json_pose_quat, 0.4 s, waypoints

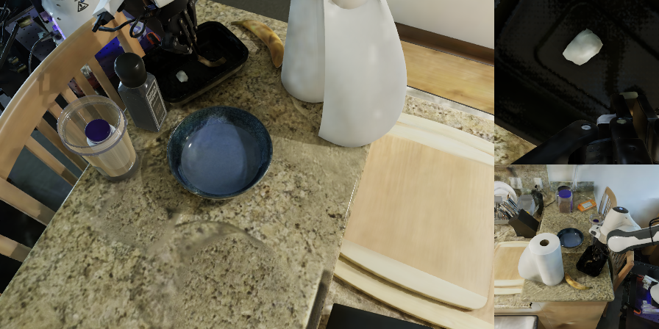R 471 18 57, 23 13 -97, -47 88 1, 11. Camera 916 -320 641, -29 33 -90, 75 66 0
{"arm": {"position": [0.471, 0.018, 0.057], "rotation": [0.127, -0.241, 0.962, 0.035], "gripper": 0.011}}

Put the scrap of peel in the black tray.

{"arm": {"position": [0.470, 0.016, 0.044], "rotation": [0.124, -0.244, 0.961, 0.031], "gripper": 0.000}}
